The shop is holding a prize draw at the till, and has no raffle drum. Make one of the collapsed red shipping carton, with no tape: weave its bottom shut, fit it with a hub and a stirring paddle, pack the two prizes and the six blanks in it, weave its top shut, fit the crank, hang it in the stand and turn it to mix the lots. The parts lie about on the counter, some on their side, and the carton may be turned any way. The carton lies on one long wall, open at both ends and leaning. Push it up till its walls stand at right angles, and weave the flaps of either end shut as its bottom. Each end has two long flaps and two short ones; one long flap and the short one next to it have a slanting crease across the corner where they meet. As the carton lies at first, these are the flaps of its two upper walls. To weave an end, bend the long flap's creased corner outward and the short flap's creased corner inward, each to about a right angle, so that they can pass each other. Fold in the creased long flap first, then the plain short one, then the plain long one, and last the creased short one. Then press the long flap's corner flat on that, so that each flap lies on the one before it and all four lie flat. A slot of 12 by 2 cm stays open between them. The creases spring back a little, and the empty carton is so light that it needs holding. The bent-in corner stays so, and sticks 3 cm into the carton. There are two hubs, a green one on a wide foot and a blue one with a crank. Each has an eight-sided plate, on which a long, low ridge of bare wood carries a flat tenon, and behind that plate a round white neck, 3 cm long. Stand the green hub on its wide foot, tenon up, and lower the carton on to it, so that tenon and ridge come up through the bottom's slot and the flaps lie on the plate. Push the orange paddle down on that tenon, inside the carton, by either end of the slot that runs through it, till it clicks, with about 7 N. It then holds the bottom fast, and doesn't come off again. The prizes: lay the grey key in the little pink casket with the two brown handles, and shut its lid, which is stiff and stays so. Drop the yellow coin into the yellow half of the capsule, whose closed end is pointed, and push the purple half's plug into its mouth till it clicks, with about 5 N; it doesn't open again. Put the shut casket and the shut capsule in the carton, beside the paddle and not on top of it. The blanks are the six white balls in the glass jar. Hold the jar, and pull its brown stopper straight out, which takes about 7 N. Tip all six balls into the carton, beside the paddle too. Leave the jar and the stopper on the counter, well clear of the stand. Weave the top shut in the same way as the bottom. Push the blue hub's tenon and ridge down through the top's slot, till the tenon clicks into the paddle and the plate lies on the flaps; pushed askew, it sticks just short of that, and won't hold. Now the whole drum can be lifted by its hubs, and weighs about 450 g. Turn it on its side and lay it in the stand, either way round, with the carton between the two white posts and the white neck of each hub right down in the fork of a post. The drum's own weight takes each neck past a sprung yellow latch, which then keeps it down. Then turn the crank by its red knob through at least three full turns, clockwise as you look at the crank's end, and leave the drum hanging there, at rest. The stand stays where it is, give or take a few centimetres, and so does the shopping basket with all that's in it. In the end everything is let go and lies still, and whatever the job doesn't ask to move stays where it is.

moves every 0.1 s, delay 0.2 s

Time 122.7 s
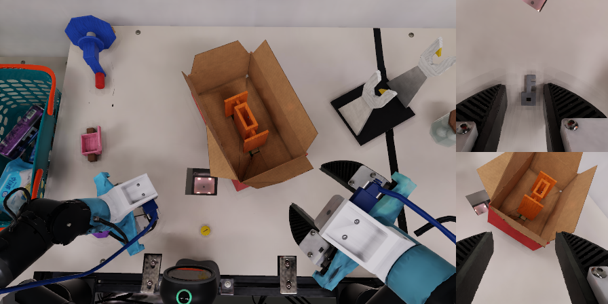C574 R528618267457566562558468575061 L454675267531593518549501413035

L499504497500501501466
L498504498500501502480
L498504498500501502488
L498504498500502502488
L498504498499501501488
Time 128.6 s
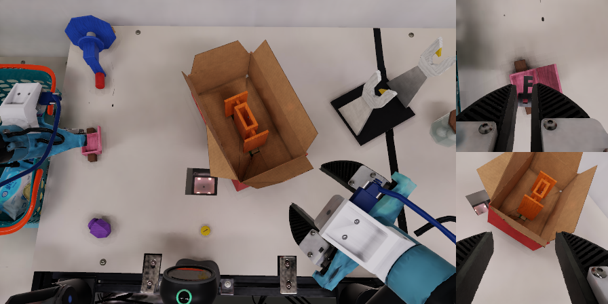C574 R528618267457566562558468575061 L418662302517591539599485492013

L501510497
L501505496
L501504495
L501504495498501500514
L501504495498501500513
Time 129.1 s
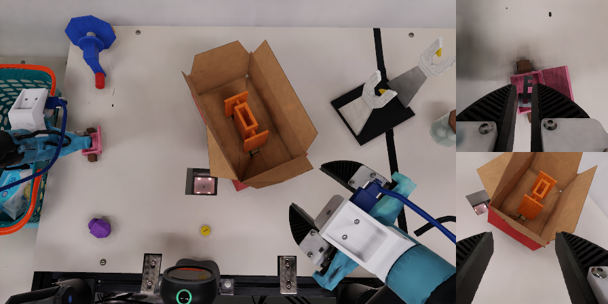C574 R528618267457566562558468575061 L418666303517590539599485494013

L501503496499501500510
L501503496
L501502497
hold
hold
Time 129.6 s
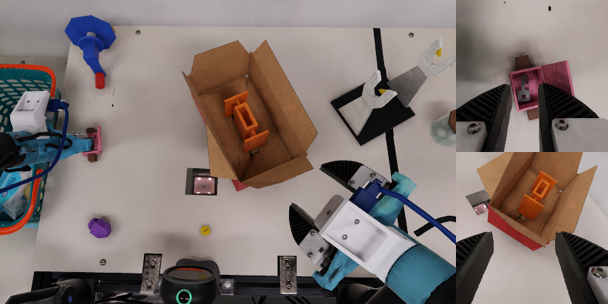C574 R528618267457566562558468575061 L418668302517591538599485493025

L501482497501498501500
L502466492502496503500
L505462484503493505510
L506466478504490507510
L506479475505489507511
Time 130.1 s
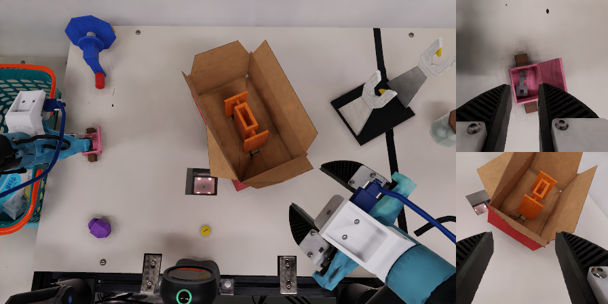C574 R528618267457566562558468575061 L418662300515591540599486496027

L505492473504488507507
L503502476503490507508
L502505483503491506505
L501503489504493505500
L501503494504495504505
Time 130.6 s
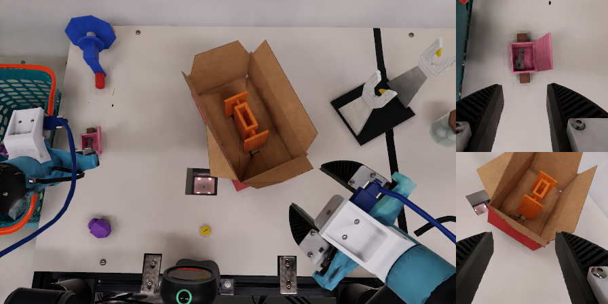C574 R528618267457566562558468575061 L421657290500589545600495509043

L500502496504496503505
L500503498504497502500
L501502498504498502500
L501502498504498502500
L501501498503499502500
